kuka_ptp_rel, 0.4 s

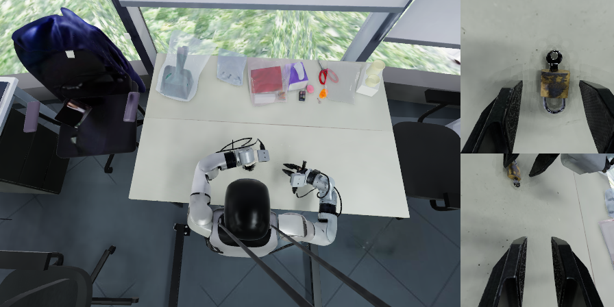R joints 0 -49 -10 6 6 -40 63, 246 -179 81, 46 76 -46, 76 -7 64, 20. L joints -85 15 -70 16 -44 80 -28, 272 -33 25, 4 -18 -98, -98 -19 0, 46. Camera -28 51 1042, 32 1 -95, 4 -100 1

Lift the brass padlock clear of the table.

R: GRIP(19.9)
L: PTP_REL {A1 0.40, A2 -0.57, A3 -0.99, A4 1.40, A5 -0.16, A6 -1.54, A7 0.46}
L: GRIP(45.8)
